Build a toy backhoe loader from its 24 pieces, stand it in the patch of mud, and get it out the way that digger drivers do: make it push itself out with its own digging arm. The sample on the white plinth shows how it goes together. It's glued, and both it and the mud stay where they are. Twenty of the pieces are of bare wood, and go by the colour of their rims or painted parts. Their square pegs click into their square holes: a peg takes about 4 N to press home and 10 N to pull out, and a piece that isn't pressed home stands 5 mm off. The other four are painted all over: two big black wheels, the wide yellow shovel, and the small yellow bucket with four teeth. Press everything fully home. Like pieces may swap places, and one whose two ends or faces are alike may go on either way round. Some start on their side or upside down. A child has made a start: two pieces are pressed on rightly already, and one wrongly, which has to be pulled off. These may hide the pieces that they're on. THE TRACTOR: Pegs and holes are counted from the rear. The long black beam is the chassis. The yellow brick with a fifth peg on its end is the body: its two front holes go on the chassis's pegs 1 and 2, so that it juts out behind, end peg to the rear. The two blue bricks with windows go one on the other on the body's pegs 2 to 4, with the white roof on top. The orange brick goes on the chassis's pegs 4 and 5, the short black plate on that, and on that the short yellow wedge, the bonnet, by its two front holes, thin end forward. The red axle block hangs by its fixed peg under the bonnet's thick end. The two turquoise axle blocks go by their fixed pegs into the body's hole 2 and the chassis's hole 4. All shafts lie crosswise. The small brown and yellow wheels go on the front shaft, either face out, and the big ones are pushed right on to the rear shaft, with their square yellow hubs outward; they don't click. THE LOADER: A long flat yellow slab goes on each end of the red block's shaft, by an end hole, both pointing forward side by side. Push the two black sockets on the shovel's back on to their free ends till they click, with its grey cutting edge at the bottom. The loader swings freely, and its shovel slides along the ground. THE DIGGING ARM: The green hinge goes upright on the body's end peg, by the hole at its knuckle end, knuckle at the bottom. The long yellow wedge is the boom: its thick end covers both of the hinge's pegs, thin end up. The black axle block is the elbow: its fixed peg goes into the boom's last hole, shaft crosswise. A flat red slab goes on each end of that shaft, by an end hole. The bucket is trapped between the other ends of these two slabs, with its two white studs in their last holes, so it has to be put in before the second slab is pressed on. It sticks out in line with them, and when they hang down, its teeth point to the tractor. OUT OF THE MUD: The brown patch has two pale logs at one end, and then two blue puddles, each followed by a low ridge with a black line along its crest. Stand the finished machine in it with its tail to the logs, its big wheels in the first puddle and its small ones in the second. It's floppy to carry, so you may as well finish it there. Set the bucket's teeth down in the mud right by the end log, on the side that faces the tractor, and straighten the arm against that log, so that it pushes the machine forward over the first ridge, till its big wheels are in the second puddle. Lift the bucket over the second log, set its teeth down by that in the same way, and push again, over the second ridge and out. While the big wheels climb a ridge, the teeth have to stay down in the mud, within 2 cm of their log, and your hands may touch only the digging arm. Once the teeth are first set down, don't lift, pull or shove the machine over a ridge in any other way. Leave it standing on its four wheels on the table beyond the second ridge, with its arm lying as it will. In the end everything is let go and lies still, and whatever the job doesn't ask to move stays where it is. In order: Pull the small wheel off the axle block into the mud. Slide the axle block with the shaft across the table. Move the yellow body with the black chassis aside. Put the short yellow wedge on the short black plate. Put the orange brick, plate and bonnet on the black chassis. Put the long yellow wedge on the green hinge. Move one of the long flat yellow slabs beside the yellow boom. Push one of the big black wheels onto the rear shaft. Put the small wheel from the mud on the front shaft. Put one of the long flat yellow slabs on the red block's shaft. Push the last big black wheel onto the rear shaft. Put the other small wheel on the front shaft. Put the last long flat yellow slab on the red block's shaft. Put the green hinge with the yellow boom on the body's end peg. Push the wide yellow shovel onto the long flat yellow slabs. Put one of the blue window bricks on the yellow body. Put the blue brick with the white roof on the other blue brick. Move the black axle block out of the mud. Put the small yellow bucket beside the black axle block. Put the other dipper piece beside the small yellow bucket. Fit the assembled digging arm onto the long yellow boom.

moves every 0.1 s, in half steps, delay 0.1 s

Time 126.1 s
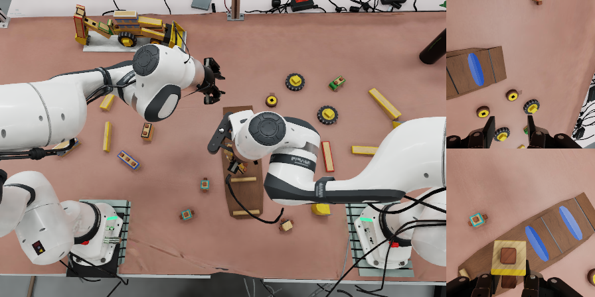C572 R506711309486598515545493589032e619598266 L496695366543584533502463593044e389597272

R452514466516446482490
R450516464516446482490
R450516464514446480490
R448516463514446480490
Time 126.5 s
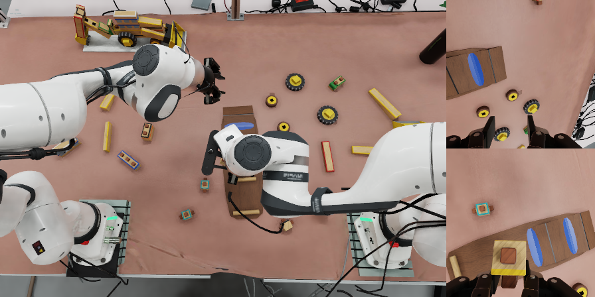C572 R503712305490597521524482595032e616599267 L496695366543584533502463593044e389597272

R448516465514446480490
R448516465514446480490
R448516463514446480490
R450518462514446480490
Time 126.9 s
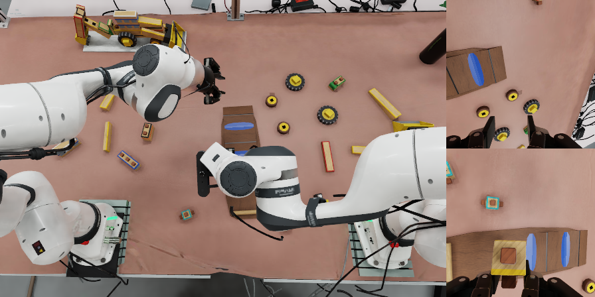C572 R499715299495595530493470595032e611601268 L496695366543584533502463593044e389597272

R450518460514446480490
R448520459514446478490
R448520459516448478490
R444522461518448476490
